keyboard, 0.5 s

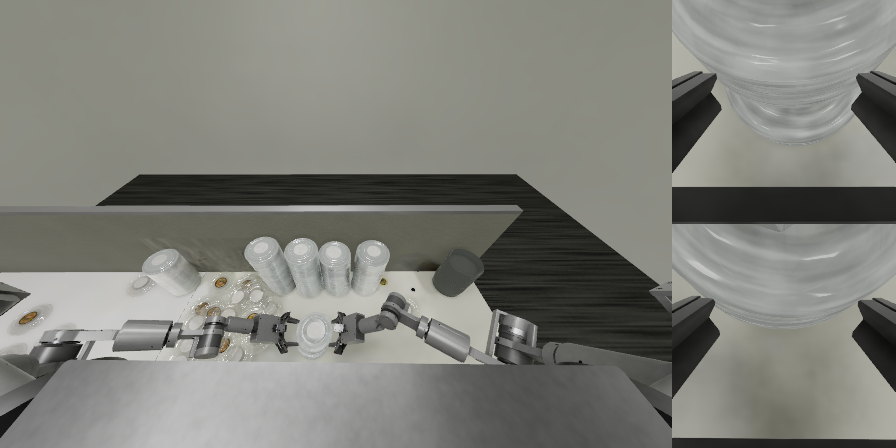R -18 906 236, -51 85 12, 11 -7 99, 74. L -169 911 240, 63 77 11, 8 8 -99, 74. Base. Camera 1042, 0 71 71, 100 0 0

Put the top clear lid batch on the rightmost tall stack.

R> d74 r95 w42 x1 L> d74 r94 w42
